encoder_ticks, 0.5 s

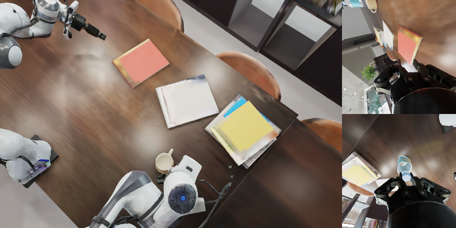R joints 2 -42 -6 -160 8 126 -58, 354 -298 279, 16 17 -97, -75 66 -1, 30. L joints 28 45 3 -87 -64 99 59, 666 445 142, 30 -84 -46, 14 51 -85, 48. Camera 300 -326 1198, 24 20 -95, 64 -77 0
2065,1568,1974,228,2139,3482,1384,30,2369,2557,2086,1055,1317,3177,2722,48

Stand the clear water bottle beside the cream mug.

2049,1733,1872,225,2118,3619,1253,0,2369,2557,2086,1055,1317,3177,2722,47
